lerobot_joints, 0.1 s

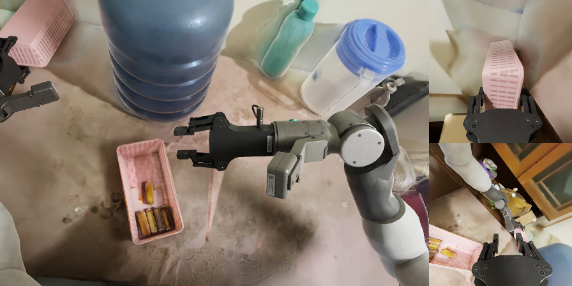R joints 37 10 -45 -108 -6 4 60, 298 200 305, -9 96 -25, 62 25 74, 33. L joints -18 44 -9 -39 52 -39 2, 565 613 88, 98 1 -17, -17 -17 -97, 59. Camera 118 219 706, 42 -15 -89, 8 -98 21
{"right_j1.pos": 37.5, "right_j2.pos": 9.9, "right_j3.pos": -44.6, "right_j4.pos": -108.1, "right_j5.pos": -6.2, "right_j6.pos": 4.4, "right_j7.pos": 59.7, "right_grip.pos": 45, "left_j1.pos": -18.1, "left_j2.pos": 43.6, "left_j3.pos": -8.9, "left_j4.pos": -39.2, "left_j5.pos": 51.6, "left_j6.pos": -38.5, "left_j7.pos": 1.9, "left_grip.pos": 81}

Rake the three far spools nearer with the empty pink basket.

{"right_j1.pos": 37.5, "right_j2.pos": 9.9, "right_j3.pos": -44.6, "right_j4.pos": -108.1, "right_j5.pos": -6.2, "right_j6.pos": 4.4, "right_j7.pos": 59.7, "right_grip.pos": 47, "left_j1.pos": -18.8, "left_j2.pos": 43.3, "left_j3.pos": -8.3, "left_j4.pos": -38.0, "left_j5.pos": 52.2, "left_j6.pos": -38.9, "left_j7.pos": 2.7, "left_grip.pos": 25}
